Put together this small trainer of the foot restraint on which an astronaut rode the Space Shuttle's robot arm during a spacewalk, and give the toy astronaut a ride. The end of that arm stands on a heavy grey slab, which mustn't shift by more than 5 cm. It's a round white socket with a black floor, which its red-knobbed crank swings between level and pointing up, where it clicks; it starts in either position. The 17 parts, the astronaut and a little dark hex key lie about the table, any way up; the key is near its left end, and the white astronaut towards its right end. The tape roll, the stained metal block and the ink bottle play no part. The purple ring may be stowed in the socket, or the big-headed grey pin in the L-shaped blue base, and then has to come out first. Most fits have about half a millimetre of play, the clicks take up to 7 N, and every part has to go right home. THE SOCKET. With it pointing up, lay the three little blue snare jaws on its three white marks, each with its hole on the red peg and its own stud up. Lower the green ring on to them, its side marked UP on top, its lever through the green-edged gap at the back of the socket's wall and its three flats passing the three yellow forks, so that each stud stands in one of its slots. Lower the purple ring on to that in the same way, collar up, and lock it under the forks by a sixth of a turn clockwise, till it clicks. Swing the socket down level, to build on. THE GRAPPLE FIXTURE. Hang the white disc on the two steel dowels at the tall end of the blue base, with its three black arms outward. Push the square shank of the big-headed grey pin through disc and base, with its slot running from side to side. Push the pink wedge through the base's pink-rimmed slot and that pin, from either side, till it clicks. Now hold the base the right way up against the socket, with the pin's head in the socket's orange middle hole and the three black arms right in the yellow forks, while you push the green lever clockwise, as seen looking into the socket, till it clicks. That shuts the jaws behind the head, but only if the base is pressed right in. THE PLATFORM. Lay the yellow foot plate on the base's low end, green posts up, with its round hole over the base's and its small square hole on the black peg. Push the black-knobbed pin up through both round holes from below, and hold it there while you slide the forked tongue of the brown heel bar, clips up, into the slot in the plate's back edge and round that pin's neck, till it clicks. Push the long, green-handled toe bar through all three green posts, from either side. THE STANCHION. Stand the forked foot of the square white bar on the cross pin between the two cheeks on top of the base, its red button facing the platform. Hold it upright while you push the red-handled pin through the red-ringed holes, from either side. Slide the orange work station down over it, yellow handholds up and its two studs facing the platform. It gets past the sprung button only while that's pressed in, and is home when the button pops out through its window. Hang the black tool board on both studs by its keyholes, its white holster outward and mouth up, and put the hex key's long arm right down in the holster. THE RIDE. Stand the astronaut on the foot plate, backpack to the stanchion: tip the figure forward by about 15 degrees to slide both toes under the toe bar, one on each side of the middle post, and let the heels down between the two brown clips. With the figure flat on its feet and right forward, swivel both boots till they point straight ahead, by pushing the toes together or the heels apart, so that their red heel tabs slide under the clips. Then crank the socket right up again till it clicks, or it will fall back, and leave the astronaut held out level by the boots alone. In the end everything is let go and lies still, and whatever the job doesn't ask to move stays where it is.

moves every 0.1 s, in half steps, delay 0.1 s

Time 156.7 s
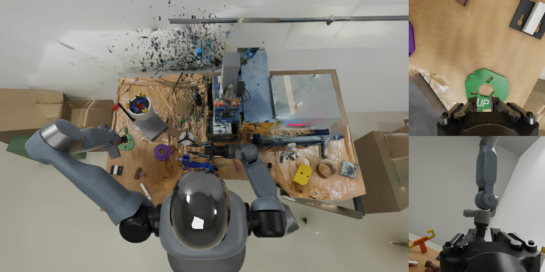C569 R478758332401484501508456590024e589777249 L388805357492595529406502467023e396649301

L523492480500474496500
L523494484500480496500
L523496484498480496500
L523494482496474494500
